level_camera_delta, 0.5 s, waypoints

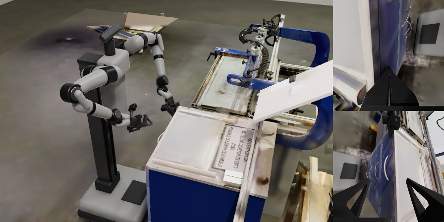R -124 1119 1488, 62 62 47, 78 -57 -27, 90. L 50 1232 1731, 28 88 -39, -86 41 30, 0. Camera 1166, 0 56 83, 100 0 0

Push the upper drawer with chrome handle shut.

R500500500500500500499 L487476499498501497515
